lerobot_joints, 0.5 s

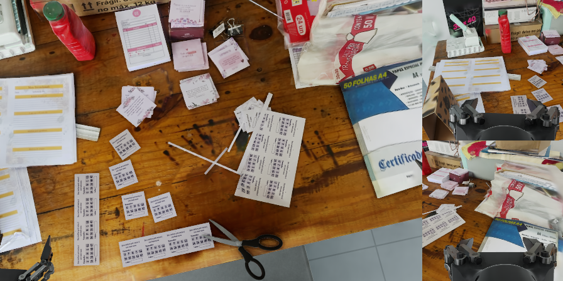R joints 82 -73 -86 117 3 -29 -78, 296 -453 187, 74 29 -60, 39 -92 3, 89. L joints 117 -69 -73 -135 -24 34 31, 295 346 188, 78 -19 -59, -24 -97 -1, 89. Camera 168 20 1200, 23 -5 -97, -21 -98 0
{"right_j1.pos": 82.2, "right_j2.pos": -73.0, "right_j3.pos": -86.1, "right_j4.pos": 117.0, "right_j5.pos": 3.4, "right_j6.pos": -28.8, "right_j7.pos": -77.8, "right_grip.pos": 100, "left_j1.pos": 116.8, "left_j2.pos": -68.9, "left_j3.pos": -73.1, "left_j4.pos": -135.3, "left_j5.pos": -23.7, "left_j6.pos": 33.5, "left_j7.pos": 31.3, "left_grip.pos": 100}

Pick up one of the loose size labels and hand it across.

{"right_j1.pos": 81.9, "right_j2.pos": -69.3, "right_j3.pos": -97.9, "right_j4.pos": 118.4, "right_j5.pos": 4.0, "right_j6.pos": -23.6, "right_j7.pos": -70.4, "right_grip.pos": 94, "left_j1.pos": 109.0, "left_j2.pos": -59.6, "left_j3.pos": -50.2, "left_j4.pos": -137.7, "left_j5.pos": -35.9, "left_j6.pos": 41.8, "left_j7.pos": -5.7, "left_grip.pos": 90}
